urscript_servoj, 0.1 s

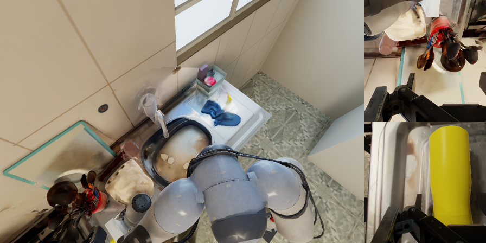R joints 39 38 22 -121 59 177 85, 330 286 21, 0 45 -89, 100 1 0, 80. L joints 4 -63 7 -159 2 126 9, 351 294 442, 49 -1 -87, 2 100 0, 88. Camera 221 41 1007, 32 -31 -90, -69 -72 0
servoj([0.6828, 0.6567, 0.3755, -2.1172, 1.0248, 3.0933, 1.4842]) # right
rq_move(22) # right
servoj([0.0647, -1.1007, 0.1307, -2.7739, 0.0326, 2.1973, 0.1521]) # left
rq_move(0) # left

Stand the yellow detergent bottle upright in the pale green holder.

servoj([0.6862, 0.6468, 0.3743, -2.1256, 1.0239, 3.0921, 1.4884]) # right
rq_move(24) # right
